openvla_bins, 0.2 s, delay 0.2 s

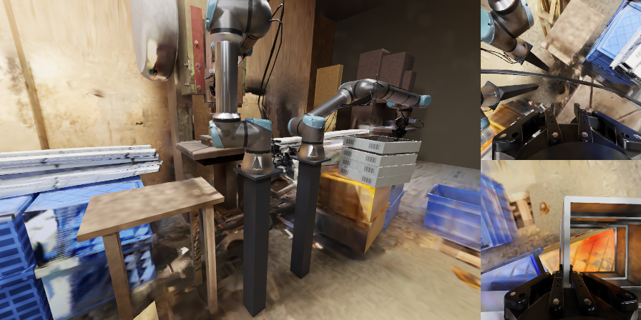R 1173 -143 1382, -8 96 25, -94 1 -34, 13. L -122 -373 1150, 4 97 23, -92 -5 40, 46. Camera 374, 0 -97 -25

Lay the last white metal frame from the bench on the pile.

128 128 128 128 128 127 117 128 128 128 128 128 128 134
